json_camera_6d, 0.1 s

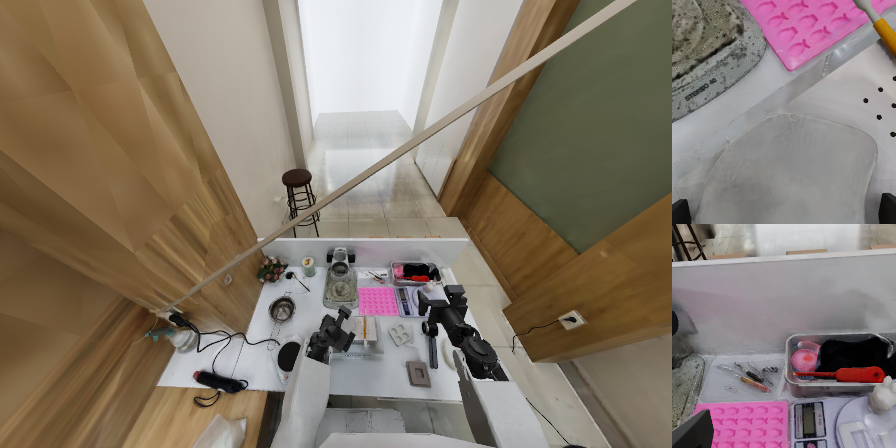R 326 232 630, 0 -38 93, 100 -1 -1, 89. L 26 414 752, 40 21 89, 80 40 -45, 84. Base. Camera 978, -4 -71 -70
{"right": {"position": [0.326, 0.232, 0.630], "rotation": [-0.010, -0.926, -0.377, 1.000, -0.009, -0.006], "gripper": 0.089}, "left": {"position": [0.026, 0.414, 0.752], "rotation": [0.450, -0.893, 0.008, 0.800, 0.399, -0.448], "gripper": 0.084}, "base": [0.000, 0.000, 0.000]}

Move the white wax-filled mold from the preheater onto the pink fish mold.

{"right": {"position": [0.326, 0.232, 0.630], "rotation": [-0.011, -0.926, -0.378, 1.000, -0.010, -0.005], "gripper": 0.089}, "left": {"position": [0.024, 0.413, 0.752], "rotation": [0.449, -0.894, 0.006, 0.801, 0.399, -0.446], "gripper": 0.072}, "base": [0.000, 0.000, 0.000]}
